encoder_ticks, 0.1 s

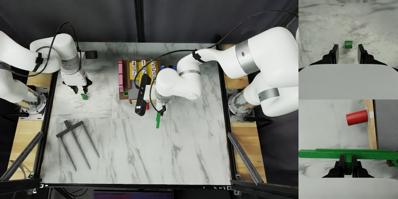R joints 6 -2 -42 4 43 8, -45 -121 113, -4 1 -100, 99 -12 -4, 12. L joints 23 -23 -18 -20 51 -52, 45 276 86, -26 0 -97, 2 100 0, 39. Camera -317 -66 991, 33 1 -94, 1 -100 0
2111,2026,1575,2099,2533,2140,12,2306,1782,1840,1825,2633,1452,39

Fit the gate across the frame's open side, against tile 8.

2108,2040,1557,2096,2535,2196,10,2306,1782,1840,1825,2633,1452,39
